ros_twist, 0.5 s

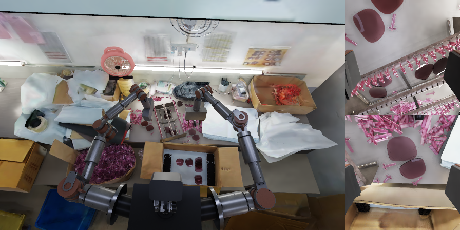R 541 -172 269, -20 -1 -98, 5 -100 0, 72. L 588 149 280, 13 -10 -99, 99 -10 13, 71. Camera -94 -12 1430, 52 0 -86, 4 -100 2

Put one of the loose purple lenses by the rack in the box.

right_twist: {linear: {x: 0.000, y: 0.000, z: 0.000}, angular: {x: 0.00, y: 0.00, z: 0.00}}
right_gripper: {position: 0.072}
left_twist: {linear: {x: -0.064, y: 0.009, z: 0.022}, angular: {x: 0.12, y: 0.24, z: 0.65}}
left_gripper: {position: 0.072}
